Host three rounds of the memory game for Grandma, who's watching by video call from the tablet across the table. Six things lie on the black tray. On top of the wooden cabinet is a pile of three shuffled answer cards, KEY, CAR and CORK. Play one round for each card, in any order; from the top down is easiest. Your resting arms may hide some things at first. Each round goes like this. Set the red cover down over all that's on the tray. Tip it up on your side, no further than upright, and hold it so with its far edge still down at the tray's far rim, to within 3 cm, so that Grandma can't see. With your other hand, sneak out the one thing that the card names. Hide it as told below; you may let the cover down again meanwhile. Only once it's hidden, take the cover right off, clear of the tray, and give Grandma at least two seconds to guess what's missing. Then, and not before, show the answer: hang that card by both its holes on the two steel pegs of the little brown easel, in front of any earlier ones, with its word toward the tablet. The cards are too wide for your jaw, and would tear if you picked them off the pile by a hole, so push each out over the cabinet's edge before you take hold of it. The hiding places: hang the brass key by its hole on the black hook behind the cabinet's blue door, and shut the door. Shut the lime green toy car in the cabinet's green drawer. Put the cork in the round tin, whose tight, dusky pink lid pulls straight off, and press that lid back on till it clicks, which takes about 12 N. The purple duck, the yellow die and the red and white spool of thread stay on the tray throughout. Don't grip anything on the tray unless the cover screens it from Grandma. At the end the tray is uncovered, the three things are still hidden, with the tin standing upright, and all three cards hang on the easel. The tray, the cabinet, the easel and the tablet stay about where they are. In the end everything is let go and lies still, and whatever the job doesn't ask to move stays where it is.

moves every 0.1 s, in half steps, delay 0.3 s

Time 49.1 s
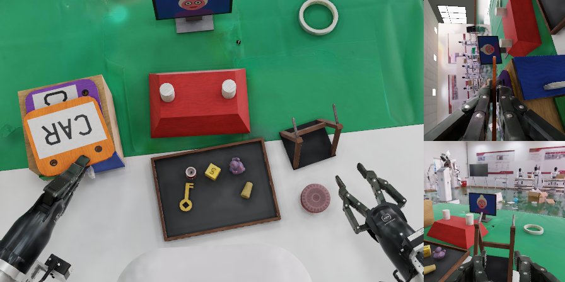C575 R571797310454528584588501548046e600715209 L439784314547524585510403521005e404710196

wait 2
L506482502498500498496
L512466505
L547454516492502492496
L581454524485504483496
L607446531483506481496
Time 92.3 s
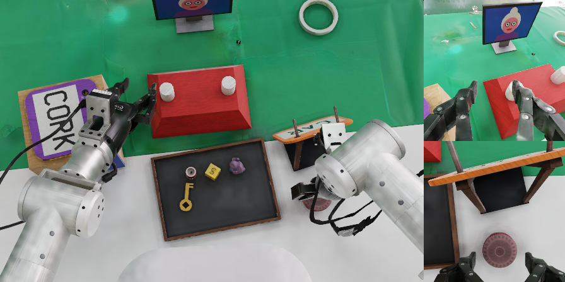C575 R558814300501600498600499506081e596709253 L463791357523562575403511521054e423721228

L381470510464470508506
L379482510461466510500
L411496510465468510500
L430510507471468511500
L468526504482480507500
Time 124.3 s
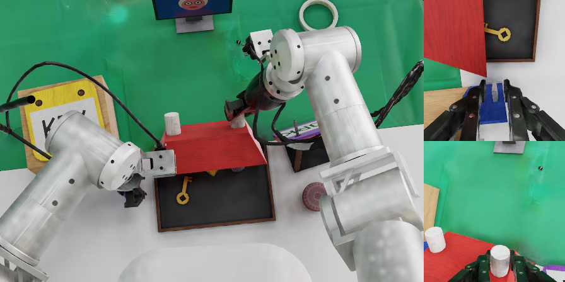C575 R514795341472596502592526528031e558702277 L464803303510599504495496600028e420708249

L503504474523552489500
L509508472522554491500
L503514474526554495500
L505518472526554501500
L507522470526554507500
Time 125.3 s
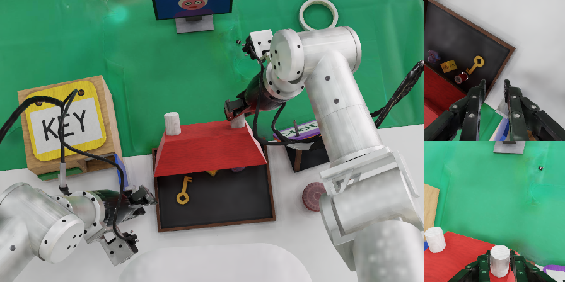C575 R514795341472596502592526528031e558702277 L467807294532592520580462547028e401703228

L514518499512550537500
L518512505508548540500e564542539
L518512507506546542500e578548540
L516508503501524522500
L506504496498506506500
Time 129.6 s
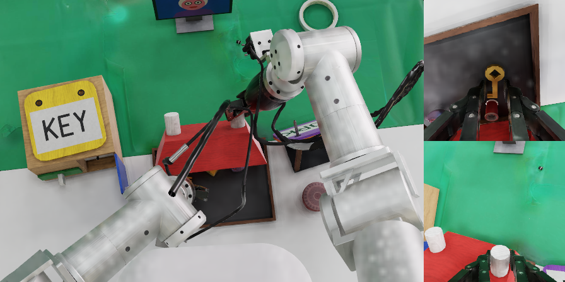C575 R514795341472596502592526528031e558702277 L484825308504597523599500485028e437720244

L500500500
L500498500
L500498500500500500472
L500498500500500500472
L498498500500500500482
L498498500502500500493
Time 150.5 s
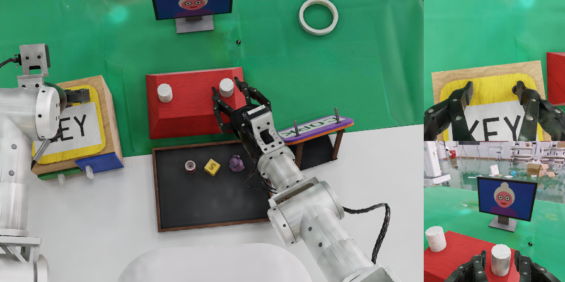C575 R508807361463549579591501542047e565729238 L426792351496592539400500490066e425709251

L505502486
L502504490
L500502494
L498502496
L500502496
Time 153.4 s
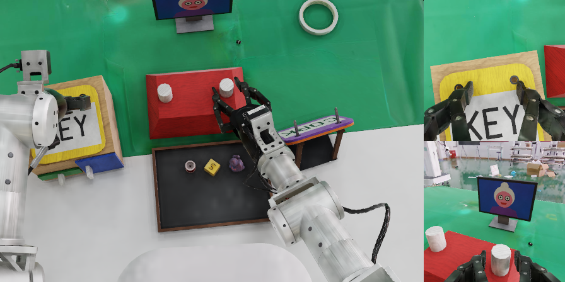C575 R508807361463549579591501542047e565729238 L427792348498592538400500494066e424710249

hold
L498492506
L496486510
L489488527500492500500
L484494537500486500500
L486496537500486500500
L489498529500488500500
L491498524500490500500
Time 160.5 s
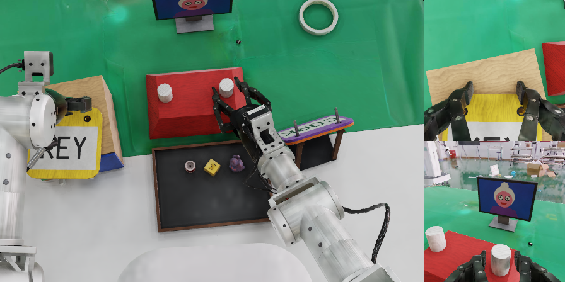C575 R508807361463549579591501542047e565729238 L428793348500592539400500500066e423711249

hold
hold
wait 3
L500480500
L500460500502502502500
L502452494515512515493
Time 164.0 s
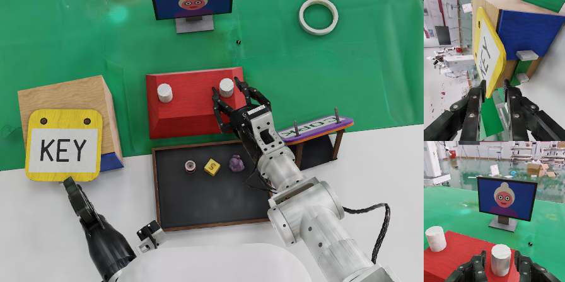C575 R508807361463549579591501542047e565729238 L431793304448537577478407530027e436728197

L483488517500500500495
L485464511500500500495
L491450512502500498492
L492454508500498498494
L492454506500498498491
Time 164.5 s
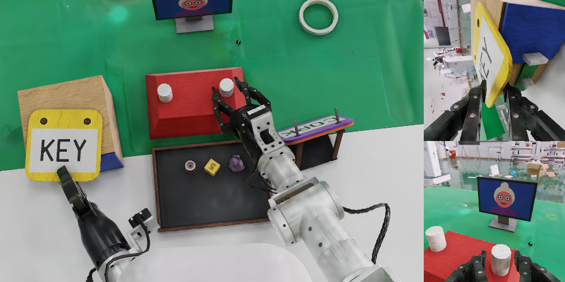C575 R508807361463549579591501542047e565729238 L427794310448537577478407530024e434728201

L492452508500500498493
L492464504500500500483
L494472500502500500486
L498488498500500500493
L498498496e504500490
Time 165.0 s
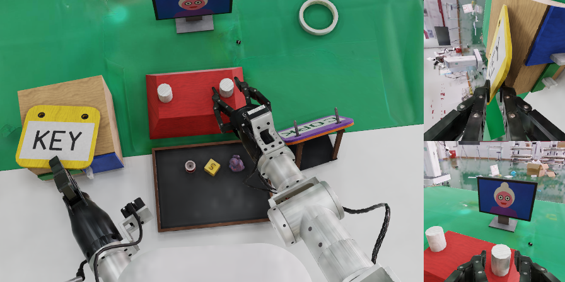C575 R508807361463549579591501542047e565729238 L425782312448538577477407530011e430727200

Le506502492
hold
hold
hold
R511482475 L504482500500504498496
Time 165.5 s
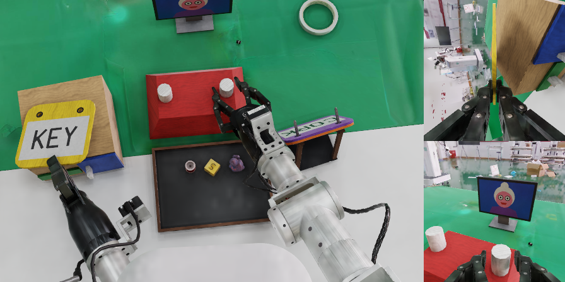C575 R508807361463549579591501542047e566729237 L425780312448538577477407530005e429726199

R522464451 L510466504500508498496
R535450428506492490500 L529458515496528492496
R538438418513486481500 L553460525495544488496
R540434410517482477495 L563450525497554486496
R539432406517478477495 L575454522495558484496
R543434406517476475492 L575456514495558486496
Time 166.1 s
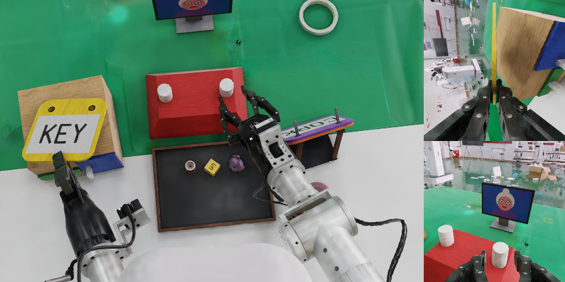C575 R513798351463548579589495545047e574729225 L430775314461542582478409536005e420721197

R540432408519474477495 L580456512497558486496
R539432406519474479494 L582460504497558484496
R541434406519474479500 L580462498495558484496
R539432406519472481494 L576470492497556484496
R541434406521470481495 L574470492499554484496e488468507
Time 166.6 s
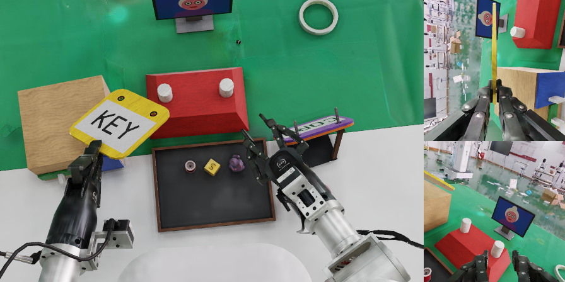C575 R523781329456543579575469559040e594718205 L451765316513549586486415550005e394697198

R541434406523468481493 L573478481497554484496
R541436406523466483495 L571474483499554482496
R539436406525464485493 L567472483501552476496e512536551
R537436406529462485495 L567470483501552474496e518542575
R532438407535458486500 L561474477501552476496
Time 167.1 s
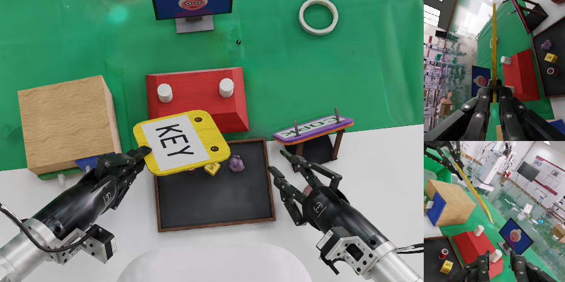C575 R533762306442535573551445566032e613695194 L474758310562545564501418557005e388686203

R526436409539454490500e527438525 L563470475503552474496
R515452435532462494500e520468535 L555470473503552474496
R504470458526470497500 L551468472503550472496
R480488491516482499500 L524480493501528484496
R463502516506494498500 L504494510498506496496
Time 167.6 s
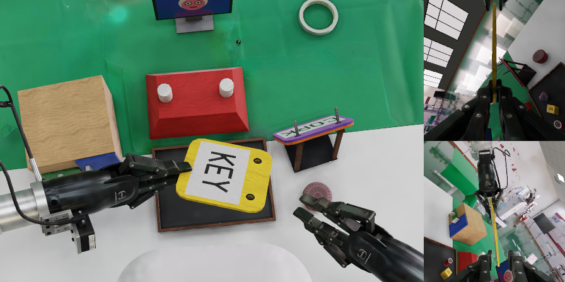C575 R539744284420521557520421558027e621676194 L493751300593526524509417554005e395699220

R471500513 L496498508
R488496503
hold
hold
hold
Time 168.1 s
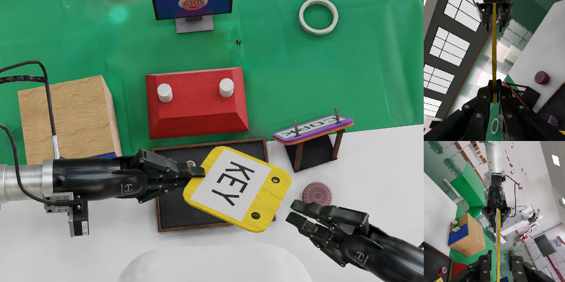C575 R534741283415517550513415552027e622678198 L497748298598517508510415552005e404704234

hold
R486502505
R473504513498500498500
R471502515
R475502511
R477504511
R477502511
R488500507502500500473
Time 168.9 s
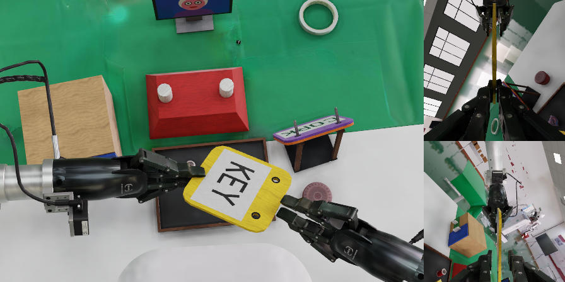C575 R530742285415518550512416553027e622679199 L497748298598517508510415552005e404704234

R496498502500500500473
R500500500500500500482
R500500500500500500495
R500500500500500500495
R500500500500500500495
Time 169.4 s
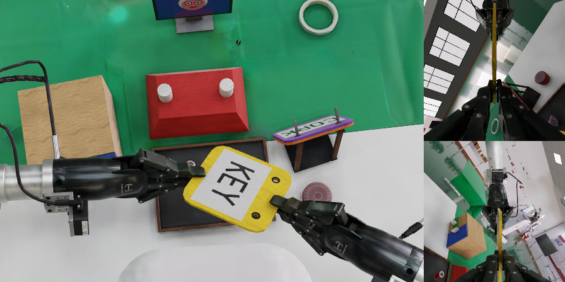C575 R527743286415518550512416552005e621681200 L497748298598517508510415552005e404704234

hold
hold
L500500500500500500520
L500500500500500500520
L500502500500500500516
L498502500500500500505
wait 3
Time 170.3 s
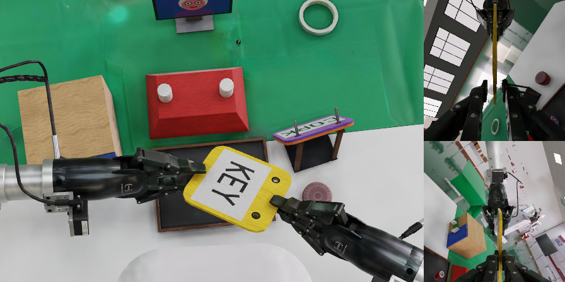C575 R527743286415518550512416552005e621681200 L497748298598517508510415552022e404704234

L482498499
L468496496
L462496498
L476498501
L482498501
L480496499e488484501
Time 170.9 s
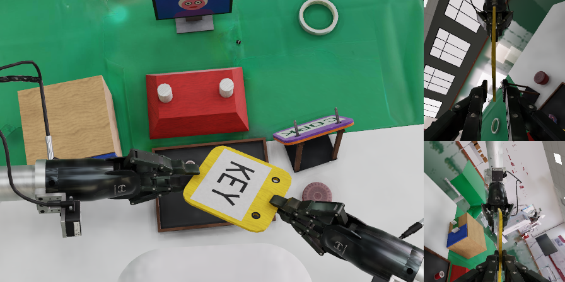C575 R527743286415518550512416552005e621681200 L494747297598516507510415552023e403703235

L478496499e486482501
L480504495
L482502497
L482500499
L482498499
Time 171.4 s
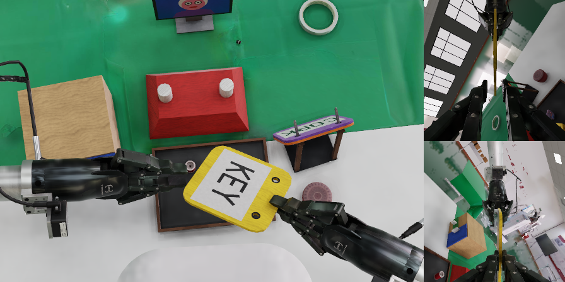C575 R527743286415518550512416552005e621681200 L489746297598516508510415552023e402701235

L488498499
L494500502
hold
hold
hold
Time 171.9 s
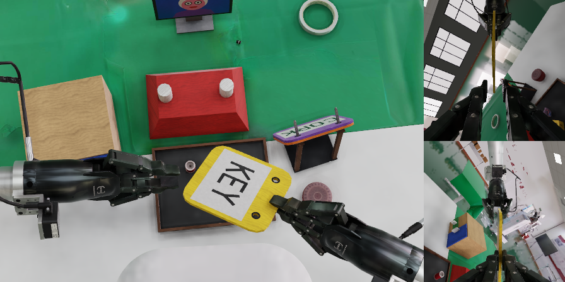C575 R527743286415518550512416552005e621681200 L486746297598516508510415552023e400700233

hold
L483522483500480500500
L466546466500460502500
R511518525507520482495 L455572436494454504500
R522534551516540467495 L463564434496454500500
R525536563514548463495 L463566434494454498500
R526536575512550463495 L463568434494454498500
R528534589508548464495 L480546455494474500500
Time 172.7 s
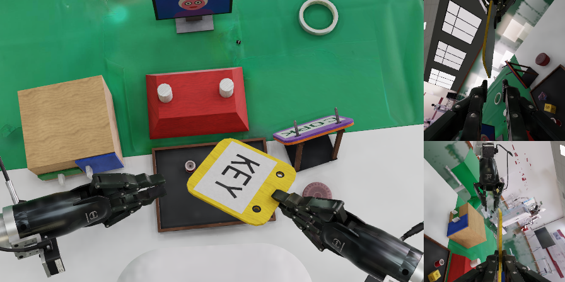C575 R529746290422524558509412548005e619683196 L479753294592516535496414550023e394698212

R525534599506546468495 L499522474492494500500
R525534605499538470495
R523536605493534474495
R525536607487526473495
R523540603481520479495
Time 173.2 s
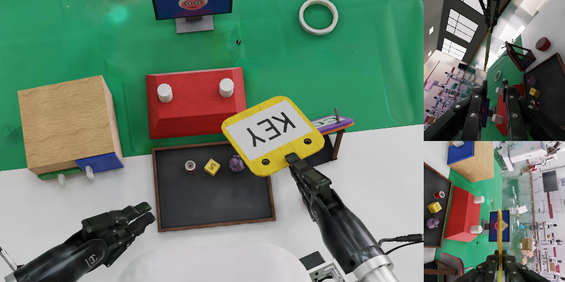C575 R537759311465541584495409541005e600701182 L474763285581517556483415550023e394696194

R533542600469510478495
R538548592457504480495
R549536574455494482495e519486693
R548530552453488488495
R547524522468494490495
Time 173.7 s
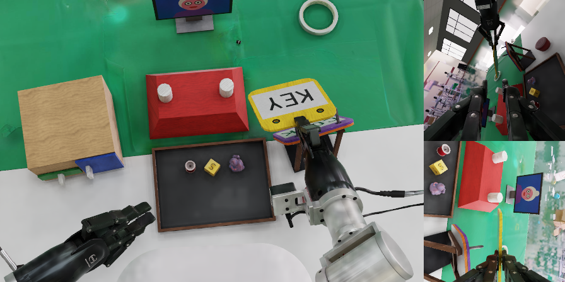C575 R545775333491565575485425564005e592720211 L474763285581517556483415550023e394696194

R536514506486498495495
R511518486492498500495
R508504496
R502498502
hold
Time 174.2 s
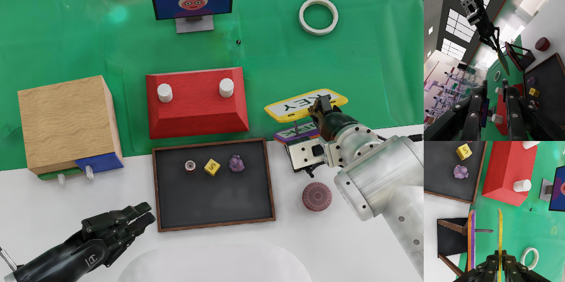C575 R553783339492585552475448581005e596716239 L474763285581517556483415550023e394696194

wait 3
R502500498
R504504492502500500495
R506504492
R507508488
R504506490
R505510488
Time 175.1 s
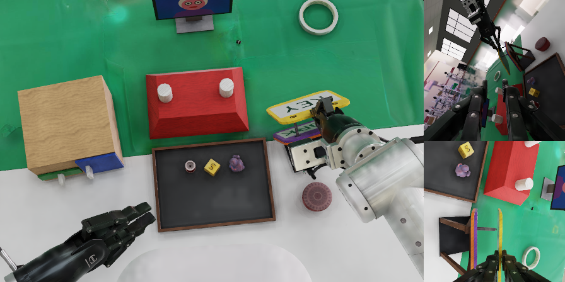C575 R554784338493585552475447581005e597716238 L474763285581517556483415550023e394696194

R505510488
R504506492
R504504496
hold
hold
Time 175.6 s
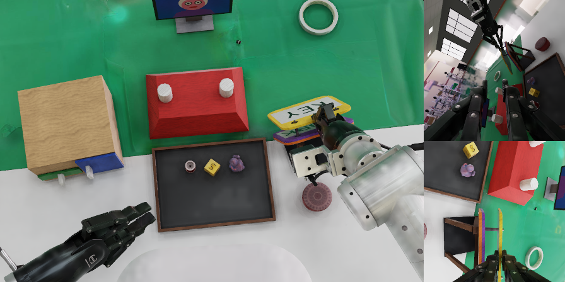C575 R554786336493585552475447581005e598716236 L474763285581517556483415550023e394696194

hold
R504506492494500498495
R505510488488500495495
R500502498492500498514
R496496506498500500508
R496498504500500500506
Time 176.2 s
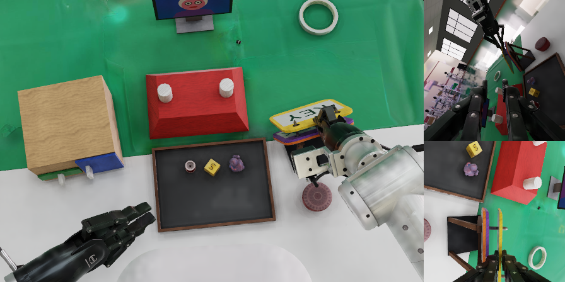C575 R555787334494586550475450583005e598716236 L474763285581517556483415550023e394696194

hold
R498488492
R501476486
R503470484
R503470482
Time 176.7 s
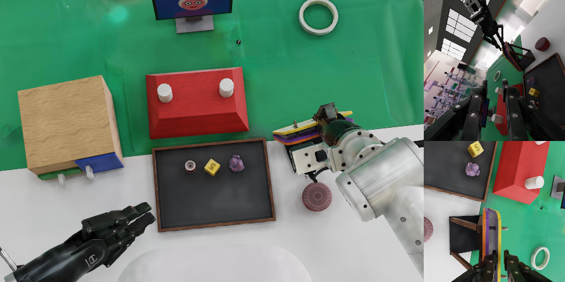C575 R555786335494587548475452584013e597715238 L474763285581517556483415550023e394696194

R501482488
R498494496
hold
hold
hold
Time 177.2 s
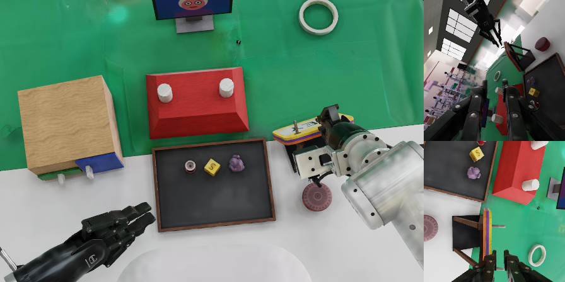C575 R555780332494587549475452584013e599714238 L474763285581517556483415550023e394696194

R501470482500500500527
R504440466500500500527
R505452478502498500520
R502482494502498500507e514486501
Re508492502
hold
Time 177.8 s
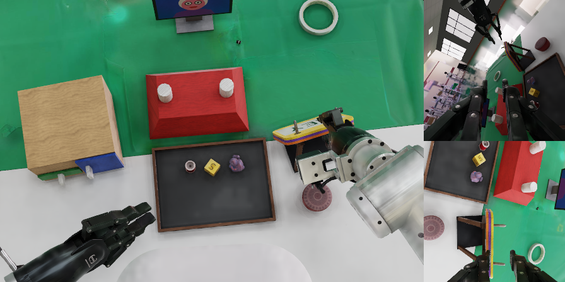C575 R556774328494587548475452584035e601712238 L474763285581517556483415550023e394696194

hold
hold
hold
hold
hold
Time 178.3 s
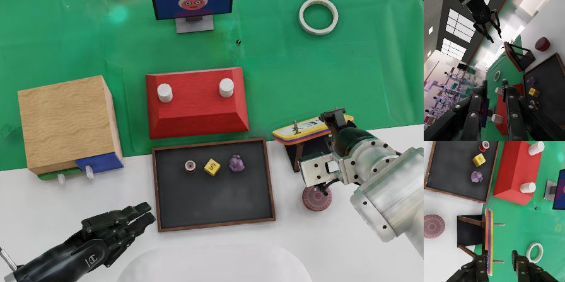C575 R556773327494587549474452584039e603711237 L474763285581517556483415550023e394696194

hold
hold
hold
hold
hold
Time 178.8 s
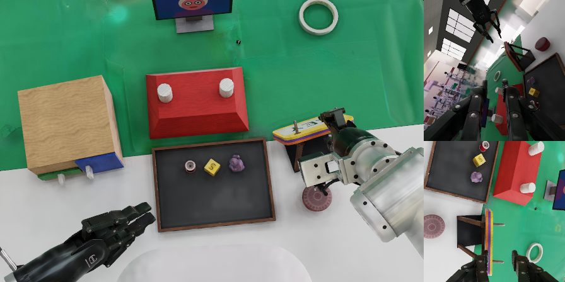C575 R556773327494587549474452584039e603711237 L474763285581517556483415550023e394696194

hold
hold
hold
hold
hold
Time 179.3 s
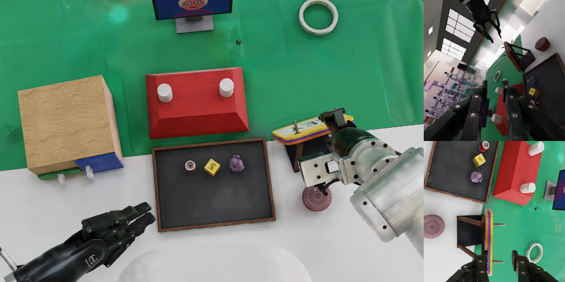C575 R556773327494587549474452584039e603711237 L474763285581517556483415550023e394696194

done
